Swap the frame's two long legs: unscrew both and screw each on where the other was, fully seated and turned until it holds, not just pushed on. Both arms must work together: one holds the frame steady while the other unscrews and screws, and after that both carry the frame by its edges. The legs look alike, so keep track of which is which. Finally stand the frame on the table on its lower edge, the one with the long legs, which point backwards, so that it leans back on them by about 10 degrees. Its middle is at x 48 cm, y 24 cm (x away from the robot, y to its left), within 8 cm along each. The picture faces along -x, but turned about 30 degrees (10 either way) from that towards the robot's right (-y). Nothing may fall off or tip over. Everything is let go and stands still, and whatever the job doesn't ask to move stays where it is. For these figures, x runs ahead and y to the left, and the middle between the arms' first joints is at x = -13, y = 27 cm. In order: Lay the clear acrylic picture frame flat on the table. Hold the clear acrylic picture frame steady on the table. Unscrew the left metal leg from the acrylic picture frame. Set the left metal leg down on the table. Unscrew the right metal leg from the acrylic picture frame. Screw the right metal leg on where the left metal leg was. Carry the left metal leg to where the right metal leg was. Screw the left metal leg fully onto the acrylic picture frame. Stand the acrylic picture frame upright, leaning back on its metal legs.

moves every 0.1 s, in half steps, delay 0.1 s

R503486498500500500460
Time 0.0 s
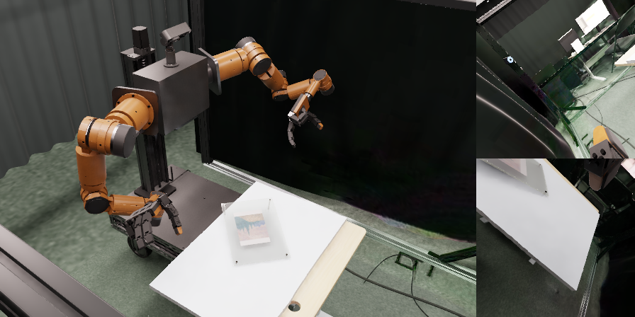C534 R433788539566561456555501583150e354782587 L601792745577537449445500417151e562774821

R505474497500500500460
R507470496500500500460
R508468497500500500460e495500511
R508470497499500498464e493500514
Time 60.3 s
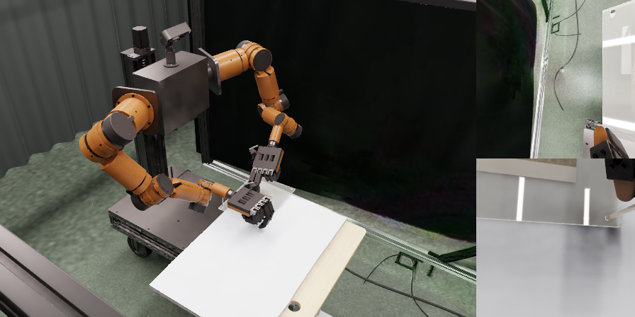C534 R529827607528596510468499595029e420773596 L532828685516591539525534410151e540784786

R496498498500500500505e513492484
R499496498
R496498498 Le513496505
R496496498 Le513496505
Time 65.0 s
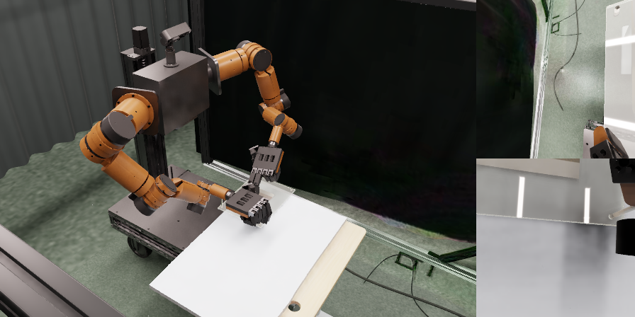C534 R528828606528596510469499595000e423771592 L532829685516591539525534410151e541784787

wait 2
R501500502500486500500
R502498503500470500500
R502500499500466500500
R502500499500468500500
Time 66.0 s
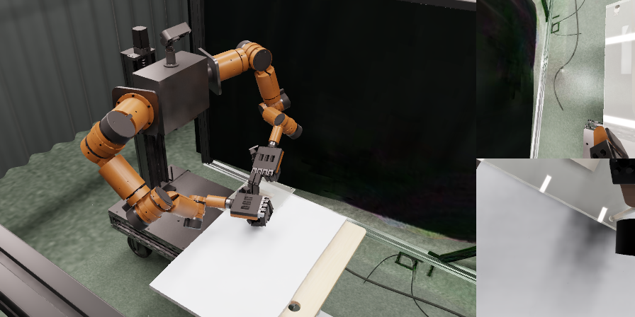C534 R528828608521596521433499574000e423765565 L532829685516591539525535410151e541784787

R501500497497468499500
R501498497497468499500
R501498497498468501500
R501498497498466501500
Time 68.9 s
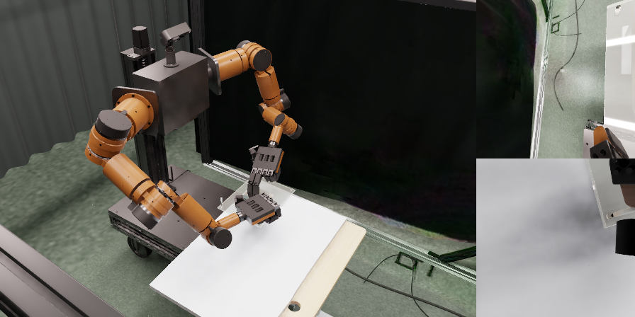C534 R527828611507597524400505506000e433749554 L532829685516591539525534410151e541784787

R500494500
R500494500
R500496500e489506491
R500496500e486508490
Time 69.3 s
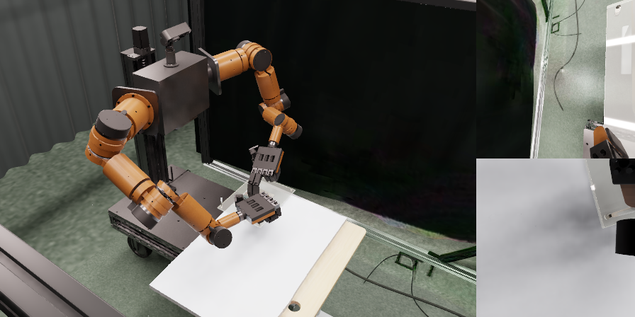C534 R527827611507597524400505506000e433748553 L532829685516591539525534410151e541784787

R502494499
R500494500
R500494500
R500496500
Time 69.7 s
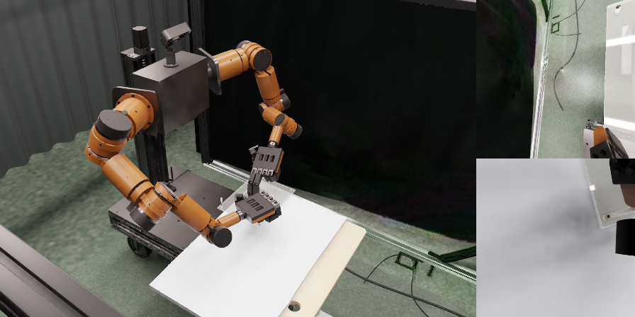C534 R527826611507597524400505506000e432749551 L532829685516591539525534410151e541784787

R500496500
R500496500
R500494500e487506492
R500494500e486508490
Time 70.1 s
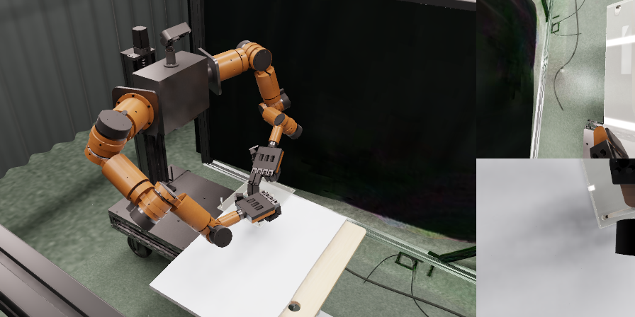C534 R527825611507597524400505506000e431748551 L532829685516591539525534410151e541784787

R502494499
R500496500
R500494500
R500494500
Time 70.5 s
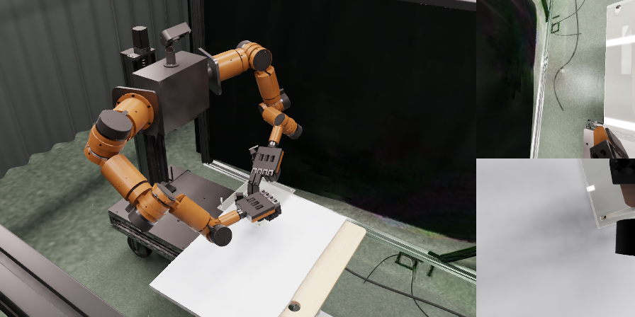C534 R527824611507597524400505506000e430749550 L532829685516591539525534410151e541784787

hold
hold
hold
hold
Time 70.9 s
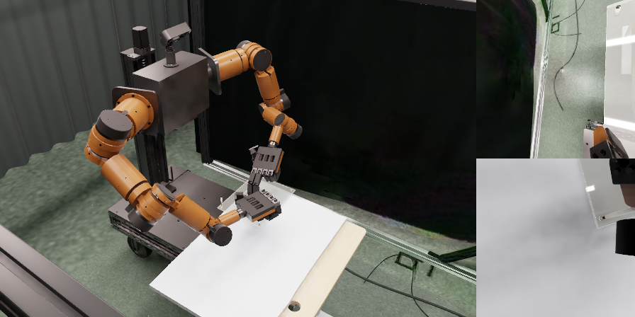C534 R527823611507597524400505506000e430748549 L532829685516591539525534410151e541784787

R500498500
R500496500
R500496500
R500494500
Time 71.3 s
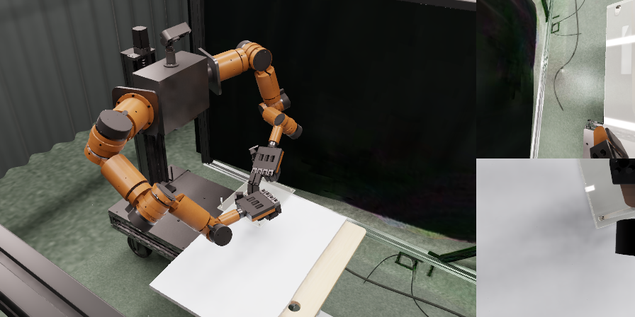C534 R527823611507597524400506506000e430748549 L532829685516591539525534410151e541784787

R500494500
R500496500
Re489506495
Re491508497
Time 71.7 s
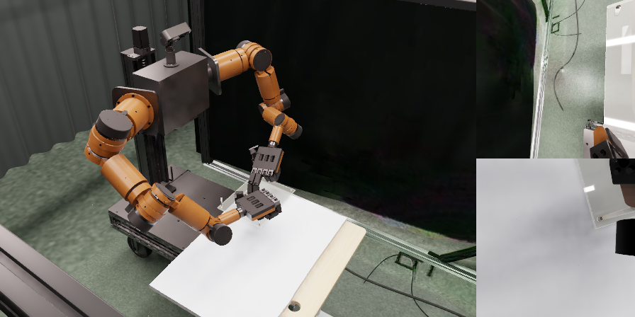C534 R527822611507597524400506506000e429748548 L532829685516591539525534410151e541784787

hold
hold
hold
hold
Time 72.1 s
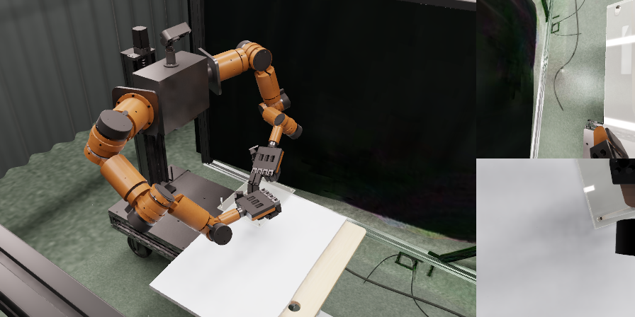C534 R527822611507597524400506506000e429748548 L532829685516591539525534410151e541784787

hold
hold
R500502500
R500504500
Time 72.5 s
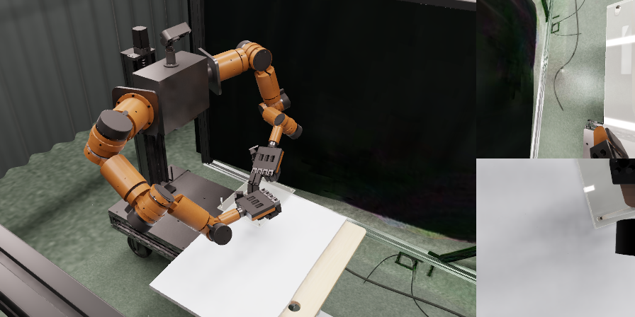C534 R527822611507597524400506506000e428748548 L532829685516591539525534410151e541784787

R500504500
R500504500
R500506500
R500506500
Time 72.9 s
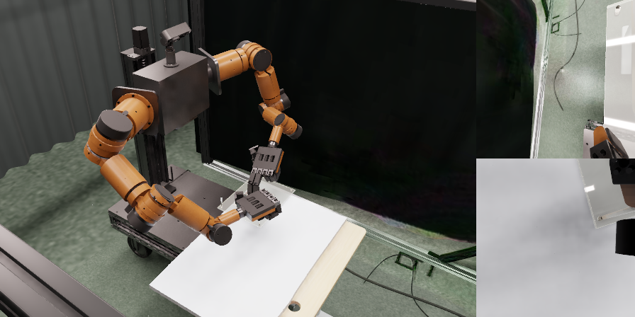C534 R527823611507597524400506506000e429749548 L532829685516591539525534410151e541784787

hold
hold
hold
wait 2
R500498500500500500520
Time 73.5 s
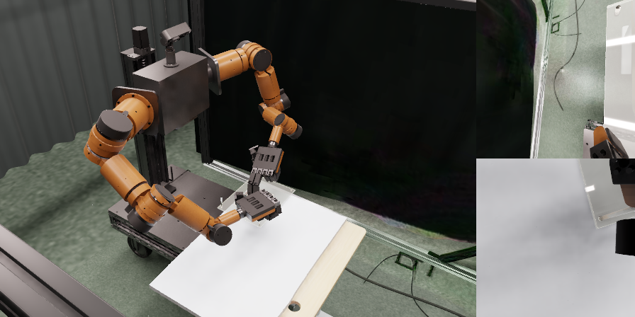C534 R527823611507597524400506506000e429749549 L532829685516591539525534410151e541784787

R500496500500500500520
R500498500500500500523
R500498500500500500512
R501502497501508502500
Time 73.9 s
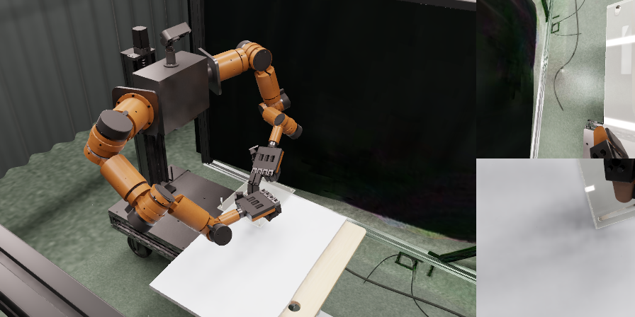C534 R527823611507597524400505506033e428749548 L532829685516591539525534410151e541784787

R503504493504516502500
R498504494504518502500e468524492
R498504497504516502500e471524493
R501502497506512501500
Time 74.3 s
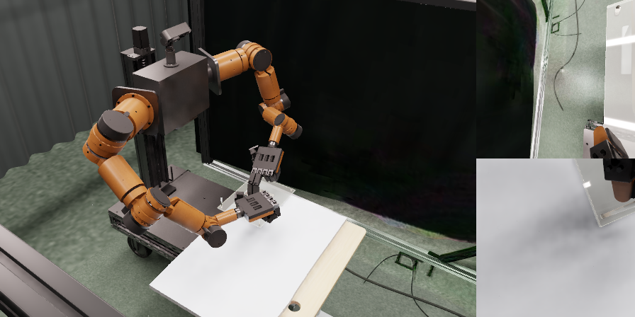C534 R527824609508597524402504517034e424752547 L532829685516591539525534410151e541784787

R499504496503512501500
R498504497501512502500
R499502498504510502500
R501502497504508502500
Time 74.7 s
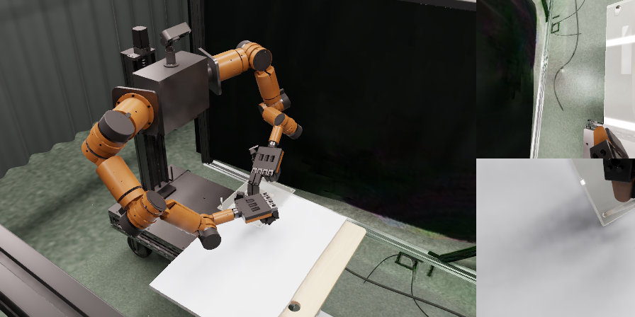C534 R527824608510596525404503526034e420756547 L532829685516591539525534410151e541784787

R499502498501508502500
R500500500501506502500
R500502500503506501500
R501502497502508499500
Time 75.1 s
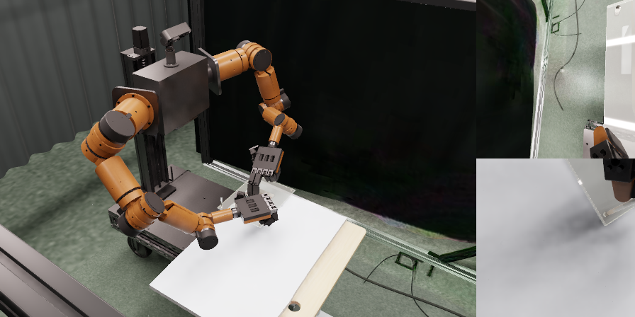C534 R527825607511596526405502532034e419758547 L532829685516591539525534410151e541784787

R499502498501510502500
R499502498502510503500
R499502498504508502500
R501502497503508501500
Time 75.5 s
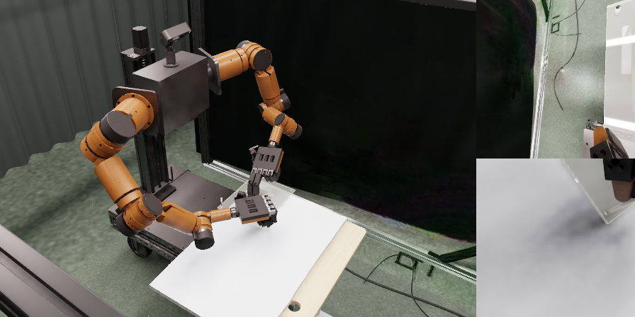C534 R527826607512596526408501539034e416760548 L532829685516591539525534410151e541784787

R500502500503508501500
R498502501501506502500
hold
hold
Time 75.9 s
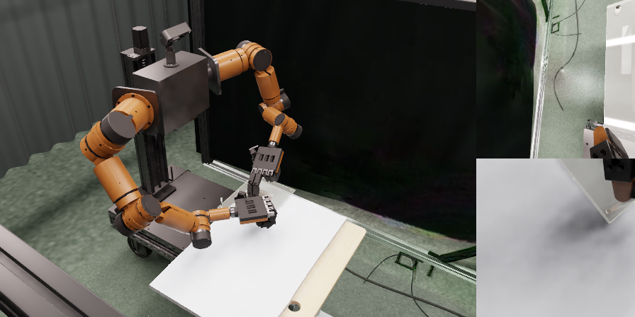C534 R527826606512596526410500543034e415762549 L532829685516591539525534410151e541784787

hold
hold
R499498503
R501498504
R501500504
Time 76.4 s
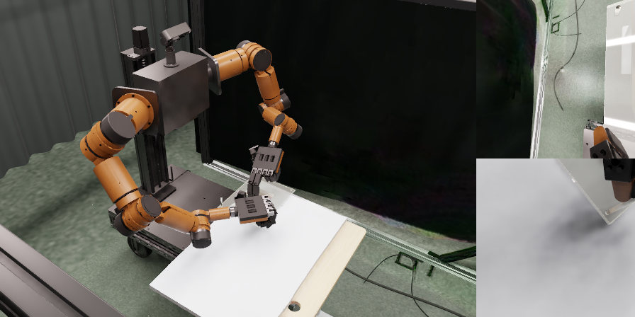C534 R527826607512596527410499543034e415762549 L532829685516591539525534410151e541784787

R499500503500500500485
R500500500500500500485
hold
hold
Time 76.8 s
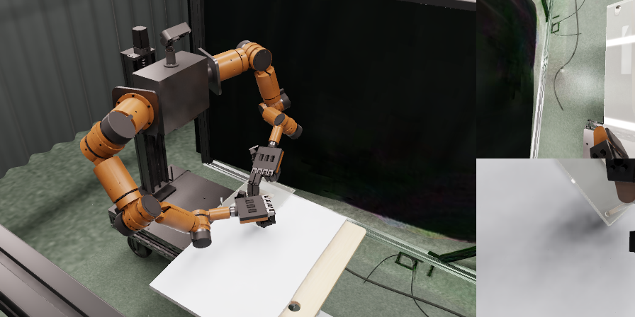C534 R527826607512596527410499543019e415762550 L532829685516591539525534410151e541784787

hold
R500502500500500500493
R500504500500500500493
R498504501
R500504500
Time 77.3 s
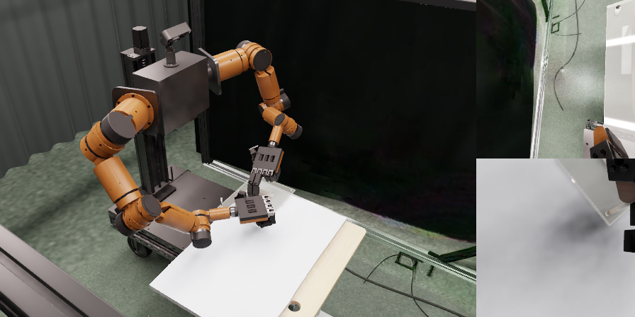C534 R527826607512596527410499543011e415762550 L532829685516591539525534410151e541784787

R500504500
R500504500
R500506500
R500504500
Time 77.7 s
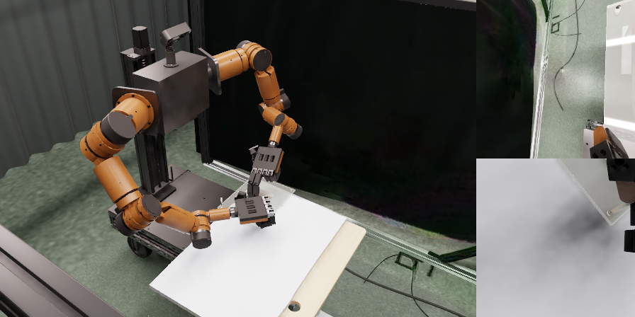C534 R527827607512596527410499543011e415763550 L532829685516591539525534410151e541784787

R500504500500500500490
R500504500500500500490
R500504500
R500504500
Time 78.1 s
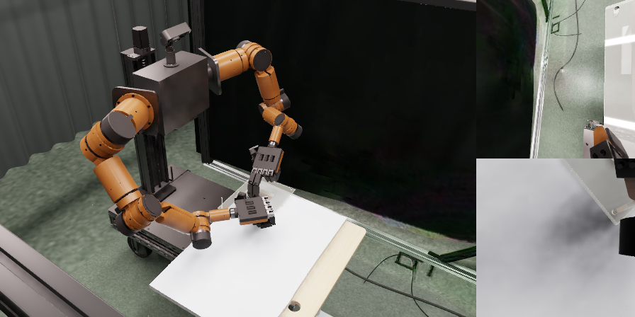C534 R527828607512596526410499543000e415763551 L533829685516591539525534410151e541784787

hold
hold
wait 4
R500498500500500500516
R500496500500500500516
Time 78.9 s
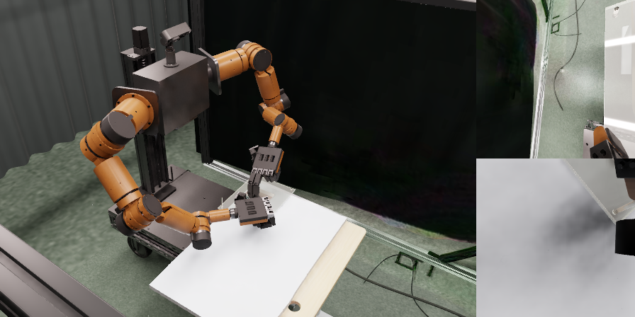C534 R527828607512596526410499543007e415763551 L533829685516591539525534410151e541784787

R501494502502500499522
R501494502502500499511
R500496500
R502496499
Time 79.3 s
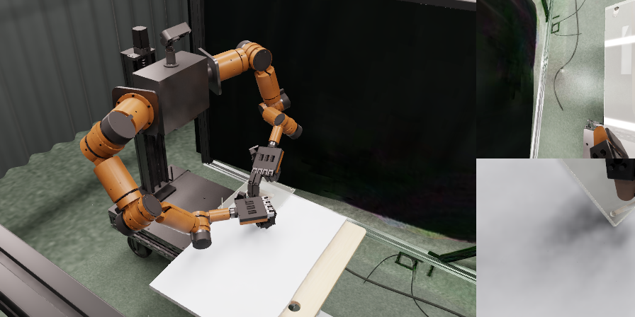C534 R527827607512595527410500543029e415763551 L533829685516591539525534410151e541784787

R502496499 L500502500
R503496501500500500505
R503496501500500500505
R503496501 Le512496504
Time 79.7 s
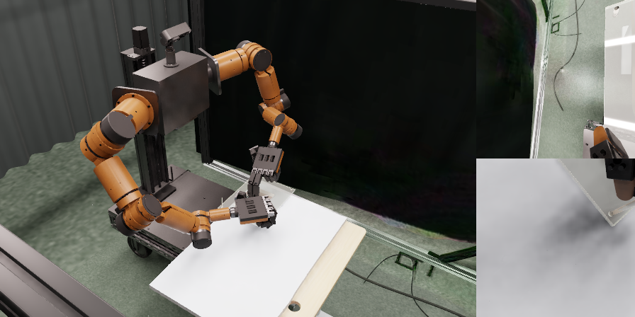C534 R528827607512595527410499543033e415763550 L533829685516591539525534410151e542784787

R503496501 Le512496504
R503494501
R501496502 L498502501
hold
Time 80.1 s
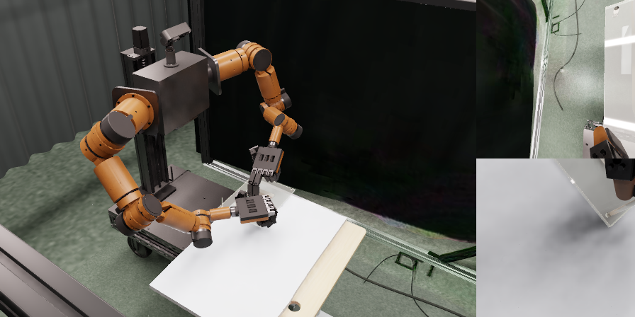C534 R528826607512595527410500543034e415762550 L533829685516591539525534410151e543783787

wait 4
R502500499
hold
R500500500499500498485
R500500500499500498485
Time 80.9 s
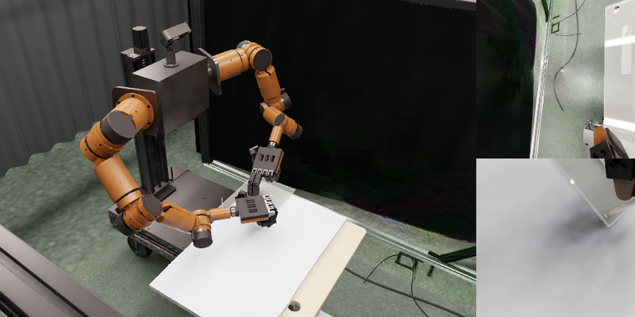C534 R528826607513595527410500543019e415762550 L533829685516591539525534410151e543783787

hold
hold
hold
R500502500500500500494
R500504500500500500494
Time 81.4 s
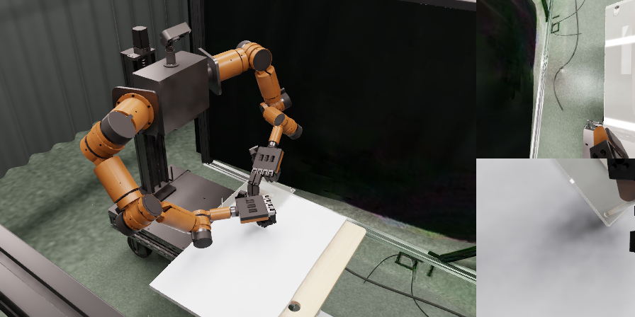C534 R528826607513595527410500543016e415763551 L532829685516591539525534410151e543783787

R500504500
R500504500
R500504500
R500506500
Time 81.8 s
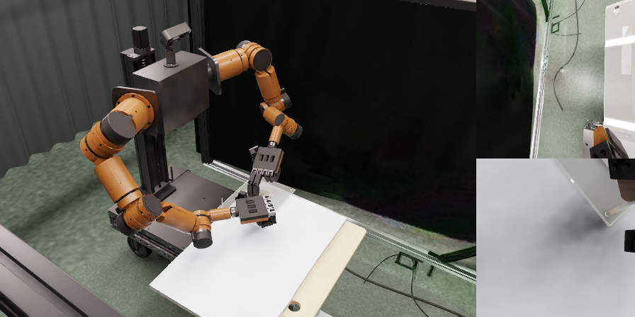C534 R528827607513595527410500543012e416763551 L532829685516591539525534410151e543783787

R500506500
R499504498
R499504498500500500489
R500506500500500500489
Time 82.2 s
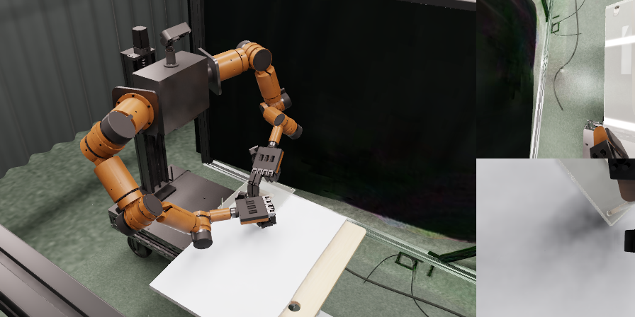C534 R528828607513595527410500543007e416763552 L532829685516591539525534410151e543783787

R500504500
R500502500
hold
hold
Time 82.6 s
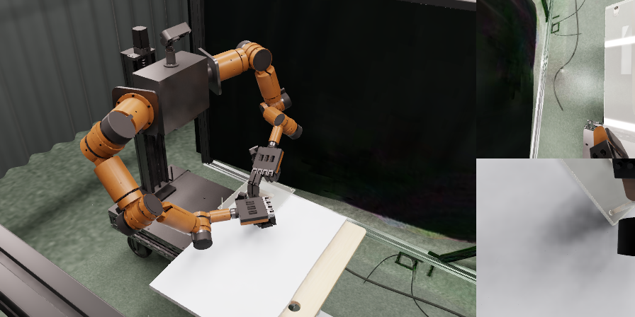C534 R528828607513595527410500543000e416763552 L533829685516591539525534410151e543783787

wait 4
R499502498
R497502499
R497500499
hold
hold
hold
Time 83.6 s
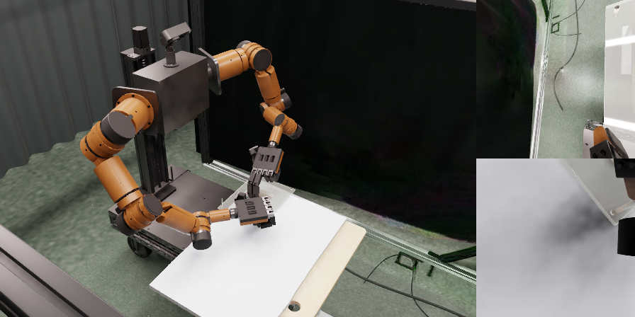C534 R528828607513595527410500543000e416763552 L532829685516591539525534410151e543783787

hold
R501500502500486500500
R499500503500472500500
R502498499497468499500
R503498498497468499500
R503500498497468499500
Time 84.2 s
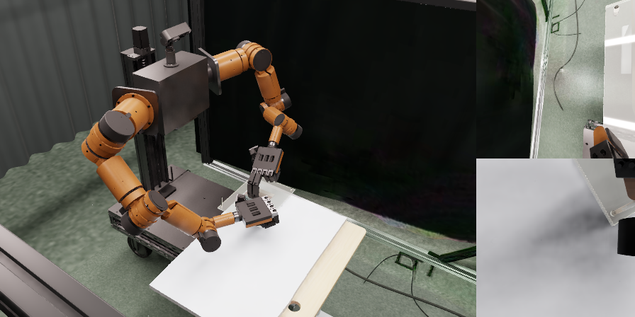C534 R527828608507595530403499524000e422757551 L532829685516591539525534410151e543783787

R503500501497466499500
R503502501497482499500
R503502498
hold
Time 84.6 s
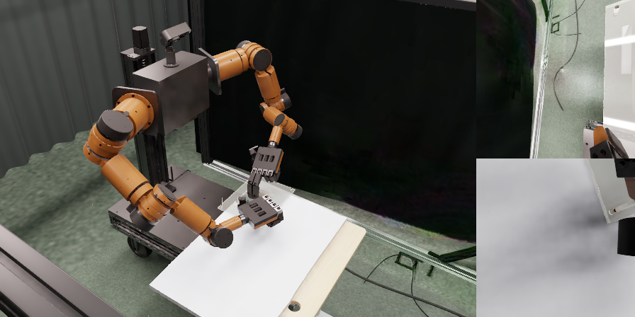C534 R528828609502595530400499507000e429754555 L532829685516591539525534410151e543783787

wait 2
R498500501496500493500
R497500502495500489500
R495500503496500491500
hold
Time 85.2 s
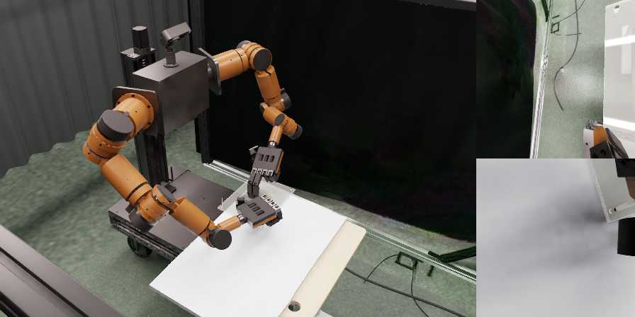C534 R528828609507596527400505507000e429755555 L532829685516591539525534410151e543783787

hold
hold
hold
R501500497504500502500
R501500497505500504500
